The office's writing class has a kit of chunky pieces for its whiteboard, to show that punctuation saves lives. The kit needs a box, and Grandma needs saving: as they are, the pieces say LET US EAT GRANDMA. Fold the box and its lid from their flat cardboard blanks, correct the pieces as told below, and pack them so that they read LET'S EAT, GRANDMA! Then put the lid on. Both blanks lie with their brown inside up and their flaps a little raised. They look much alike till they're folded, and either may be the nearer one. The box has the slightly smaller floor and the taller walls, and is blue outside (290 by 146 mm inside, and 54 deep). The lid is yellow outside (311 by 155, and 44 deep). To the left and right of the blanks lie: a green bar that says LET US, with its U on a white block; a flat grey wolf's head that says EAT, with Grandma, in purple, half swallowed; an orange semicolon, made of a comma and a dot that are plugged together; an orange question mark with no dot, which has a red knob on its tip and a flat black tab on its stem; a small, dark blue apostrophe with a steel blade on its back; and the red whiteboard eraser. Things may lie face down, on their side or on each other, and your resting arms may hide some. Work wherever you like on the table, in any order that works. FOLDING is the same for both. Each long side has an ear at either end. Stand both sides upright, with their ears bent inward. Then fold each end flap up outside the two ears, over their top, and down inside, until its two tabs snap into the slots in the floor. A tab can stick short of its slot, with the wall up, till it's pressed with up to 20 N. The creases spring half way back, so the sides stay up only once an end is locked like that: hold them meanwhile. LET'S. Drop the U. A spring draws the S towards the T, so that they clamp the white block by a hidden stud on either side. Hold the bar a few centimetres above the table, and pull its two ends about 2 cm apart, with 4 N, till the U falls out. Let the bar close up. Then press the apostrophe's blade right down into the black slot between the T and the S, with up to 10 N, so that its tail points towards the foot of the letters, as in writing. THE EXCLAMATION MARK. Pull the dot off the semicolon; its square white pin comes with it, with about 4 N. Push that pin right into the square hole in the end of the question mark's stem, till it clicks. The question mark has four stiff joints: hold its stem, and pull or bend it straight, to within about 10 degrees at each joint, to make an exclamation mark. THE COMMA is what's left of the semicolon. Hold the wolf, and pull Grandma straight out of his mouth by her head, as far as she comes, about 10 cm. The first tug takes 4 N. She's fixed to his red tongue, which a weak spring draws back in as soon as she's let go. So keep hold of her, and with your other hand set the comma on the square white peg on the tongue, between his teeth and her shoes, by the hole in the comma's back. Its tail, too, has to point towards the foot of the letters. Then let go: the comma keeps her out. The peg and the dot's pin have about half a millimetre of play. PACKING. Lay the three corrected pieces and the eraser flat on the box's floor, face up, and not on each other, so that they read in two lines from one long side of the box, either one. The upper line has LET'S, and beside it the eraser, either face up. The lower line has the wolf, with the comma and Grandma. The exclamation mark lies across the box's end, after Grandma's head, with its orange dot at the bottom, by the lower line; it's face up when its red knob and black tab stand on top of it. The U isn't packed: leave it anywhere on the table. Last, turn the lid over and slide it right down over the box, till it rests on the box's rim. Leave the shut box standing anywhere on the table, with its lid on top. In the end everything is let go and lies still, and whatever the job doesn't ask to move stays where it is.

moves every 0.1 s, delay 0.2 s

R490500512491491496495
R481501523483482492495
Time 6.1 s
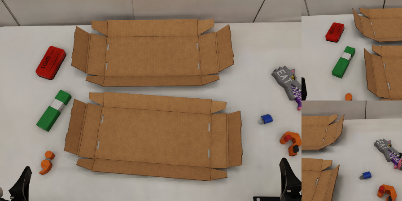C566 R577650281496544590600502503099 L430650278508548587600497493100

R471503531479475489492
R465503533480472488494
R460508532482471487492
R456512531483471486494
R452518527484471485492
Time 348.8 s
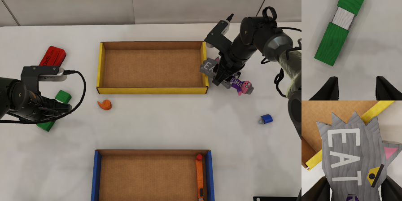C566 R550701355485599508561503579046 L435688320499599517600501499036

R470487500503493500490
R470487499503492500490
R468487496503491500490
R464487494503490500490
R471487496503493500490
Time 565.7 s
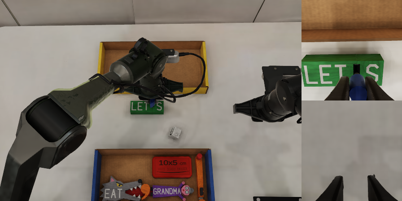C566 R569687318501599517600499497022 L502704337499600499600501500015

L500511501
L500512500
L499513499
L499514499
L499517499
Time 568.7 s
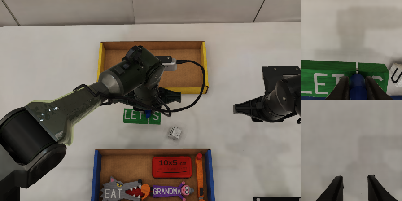C566 R569687318501599517600499497022 L498692322498600498600502502015

L489487463502498497490
L488488466502498497490
L492490477503498497490
L494491482502498497490
L494492484502499498490
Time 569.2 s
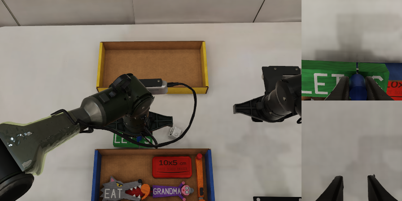C566 R569687318501599517600499497022 L493690306498600498600502504015

L493493485502499498490
L494493487502499498490
L496493490502499498490
L497493492502500498490
L498493494502500497490
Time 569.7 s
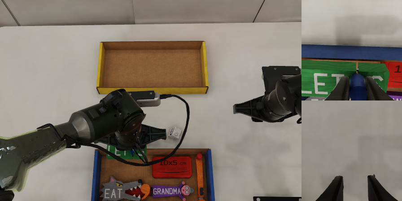C566 R569687318501599517600499497022 L489690299497600498600503505015

L498493494502500497490
L498493494502499498490
L499493494
L500493497
L502493500502500497490
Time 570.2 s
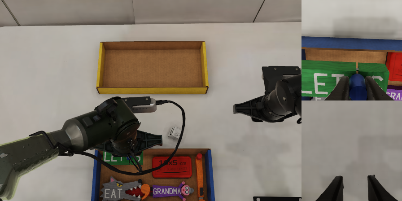C566 R569687318501599517600499497022 L487690296497600498600503506015

L502493501502500497490
L503492502502500498490
L503492501
L502492501
L503492502
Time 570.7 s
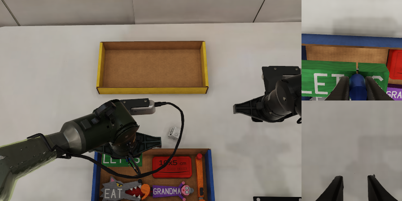C566 R569687318501599517600499497022 L487690295498600499600502506015

L502492502
L502492502
L502492502
L503492502
L502492502
L503493502
L503494502
L503494502
L503494502
L503494502
L502494501
L502494501
L502495501
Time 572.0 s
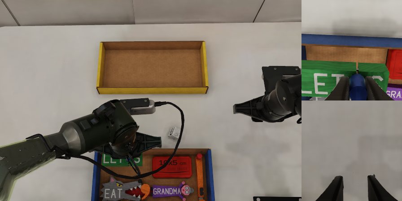C566 R569687318501599517600499497022 L487690296498600499600502506015

L502496501
L502496501
L502496501
L502496501
L502496501
L502497501
hold
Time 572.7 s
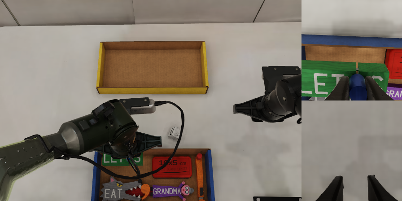C566 R569687318501599517600499497022 L488689296500600500600500506015

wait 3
L500512499
L500524499
L499535498
L499538498
L498531498
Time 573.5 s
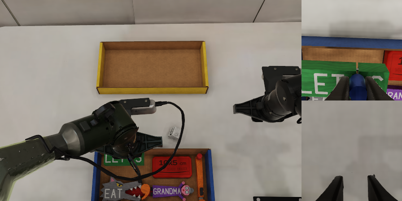C566 R569687318501599517600499497022 L488694296500600501600500506015

L499526498
L499523498
L499521497
L498519497
L497517497
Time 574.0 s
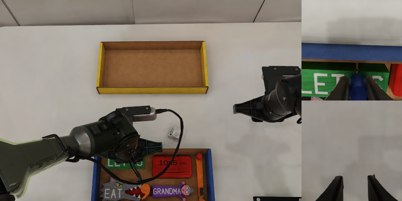C566 R569687318501599517600499497022 L488702296500600501600500506015

L497515498
L497515498
L497515498
L497514497
L497511497
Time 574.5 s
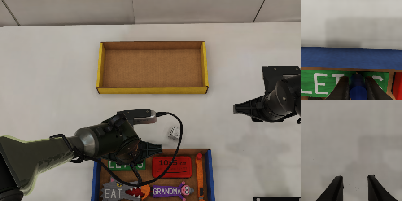C566 R569687318501599517600499497022 L488706296500600501600500506015

L497509497
L497507497
L497507497
L497507497
L497507497
L497507497
L497506498
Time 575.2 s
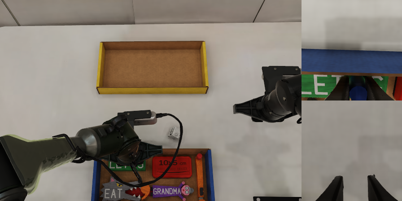C566 R569687318501599517600499497022 L488707295500600501600500506015

L497505498
L497505498
L497505498
L497505498
L497505498
L497505498
L497505498
L497504498
L497504498
L497504498
L497504498499501501514
L497504498499501501510
L497503498499501501507
hold
L501496501
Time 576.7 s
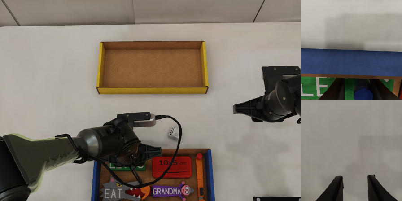C566 R569687318501599517600499497022 L487709295499600500600501506025

L501496501
L501479501
L501462501
L502447501
L502440502
L501457502
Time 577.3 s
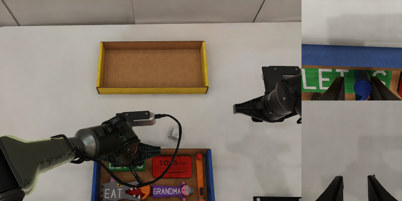C566 R569687318501599517600499497022 L487702295499600500600501506025

L500474501
L500487501
L500490501
L501490502
L502490502
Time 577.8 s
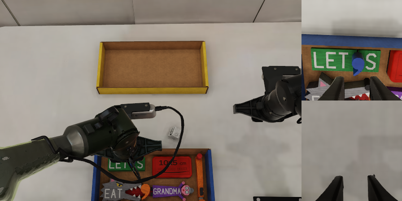C566 R569687318501599517600499497022 L487694294498600500600502506025

L502490502
L502490502
L502490502
L502490502
L501492502
L501495502
L500498501
hold
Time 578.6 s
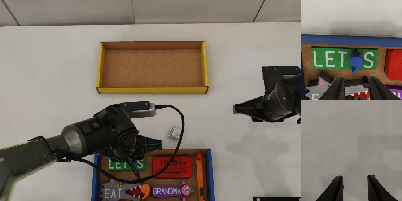C566 R569687318501599517600499497022 L488692295500600500600500506025

hold
R488505505498489506500 L498502512496511494500
R477509509495478511500 L496505524491521489500
R469509518497470517493 L494504536491529483494
R465505525501468520493 L494503541494531479494
R467501533507468520492 L492502546500530476493
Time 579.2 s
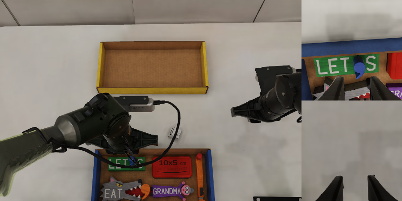C566 R563691320487599509597511521018 L485692303510599491598488485021

R469499538512469520495 L489501550505529474500
R474497544517471520495 L484501554512527475495
R477496548521472519500 L481501558517524475500
R483494554526475517500 L476501558522521478495
R489492558530477515500 L472500558525518480500
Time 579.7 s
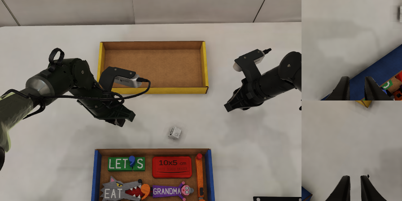C566 R552694334456589512573528562008 L478692323540591490576461448013

R496494560534481512493 L466500556528515484500
R502497561536484509493 L462500555529512487500
R504505558526491505500 L458500551530510491500
R504511555515496503500 L455501549530508494500
R503520549506500502500 L456504546530506497490
